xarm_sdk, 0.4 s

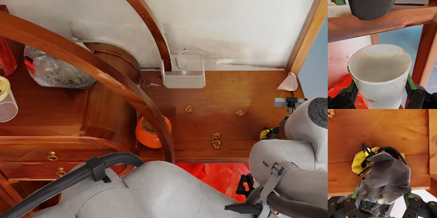R 477 -331 18, 29 -6 -95, -5 -100 5, 71. L 462 -323 -105, 89 -43 -18, -44 -90 0, 75. Camera 8 -1 857, 60 0 -80, 0 -100 0
right.set_servo_cartesian([477.4, -331.3, 18.0, 176.8, -17.0, -1.7])
right.set_gripper_position(709)
left.set_servo_cartesian([461.8, -323.2, -104.6, -179.3, -79.9, -26.7])
left.set_gripper_position(744)

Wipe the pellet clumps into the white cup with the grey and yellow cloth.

right.set_servo_cartesian([479.1, -331.5, 18.0, 176.9, -17.0, -1.5])
right.set_gripper_position(454)
left.set_servo_cartesian([461.8, -323.2, -104.6, -179.6, -79.9, -26.3])
left.set_gripper_position(500)
